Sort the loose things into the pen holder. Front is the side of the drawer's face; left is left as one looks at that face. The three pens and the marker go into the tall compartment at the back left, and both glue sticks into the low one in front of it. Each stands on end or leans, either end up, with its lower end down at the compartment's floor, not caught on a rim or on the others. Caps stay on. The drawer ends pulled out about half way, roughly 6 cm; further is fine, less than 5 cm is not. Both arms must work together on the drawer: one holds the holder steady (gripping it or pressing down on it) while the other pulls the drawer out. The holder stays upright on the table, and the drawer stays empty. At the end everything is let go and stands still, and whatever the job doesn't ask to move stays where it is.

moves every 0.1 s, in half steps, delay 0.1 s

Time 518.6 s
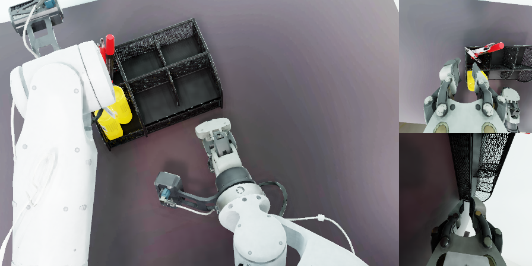C574 R502718317468537587488407535012e588674225 L447696330481588543592500540025e457654225

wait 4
L498518506
L497534510
L498538506
L498528506501500498500
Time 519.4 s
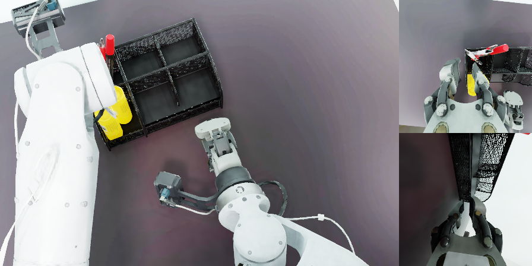C574 R502718317468537587488407535012e588674225 L447700331481588543592500540025e457654225

L499522504e485500500
L499518502e483500501
L493516502
L497514503
